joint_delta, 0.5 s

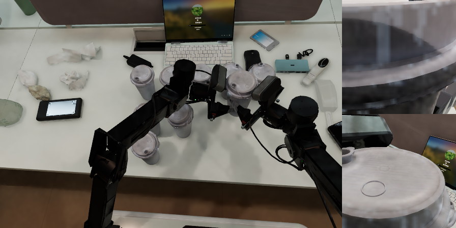R joints 12 84 49 29 -38 -4, 405 -114 244, 64 76 -12, 76 -65 -1, 74. L joints -30 125 101 4 64 17, 408 -105 214, -9 -98 -15, -100 9 4, 68. Camera -14 -17 930, 45 14 -88, 8 -99 -11

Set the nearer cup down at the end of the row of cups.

R501503502509499504482 L500501501498499501485
